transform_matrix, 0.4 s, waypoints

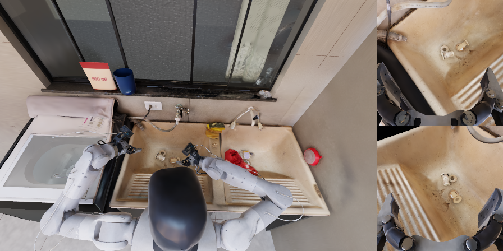R 418 -6 392, 51 79 -34, 84 -55 0, 126. L 447 276 458, 70 -46 -55, -62 -77 -13, 126. Camera -86 -35 1292, 63 -1 -78, 3 -100 3
right matrix: 0.191 0.837 0.513 0.418 0.286 -0.548 0.786 -0.006 0.939 -0.004 -0.344 0.392; gripper: 0.126
left matrix: 0.364 -0.619 0.696 0.447 -0.434 -0.774 -0.461 0.276 0.824 -0.135 -0.550 0.458; gripper: 0.126

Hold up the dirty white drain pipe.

right matrix: 0.192 0.837 0.513 0.418 0.285 -0.548 0.786 -0.006 0.939 -0.005 -0.344 0.392
left matrix: 0.322 -0.619 0.716 0.465 -0.542 -0.741 -0.397 0.250 0.777 -0.260 -0.574 0.450
